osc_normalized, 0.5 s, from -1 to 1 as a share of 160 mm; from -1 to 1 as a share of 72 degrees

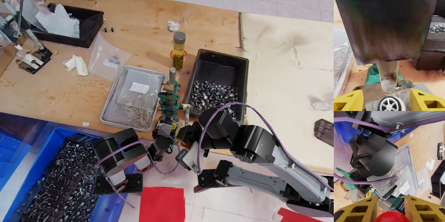R 97 -36 296, 24 68 -69, 44 56 71, 23. L 252 -3 85, 92 -32 -23, -33 -94 -1, 42. Camera -93 22 884, 46 -3 -89, -6 -100 0

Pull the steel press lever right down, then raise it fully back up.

[0.424, -0.080, 0.385, 0.179, 0.275, -0.408, 0.61, 0.000, 0.000, 0.000, 0.000, 0.000, 0.000, 0.11]
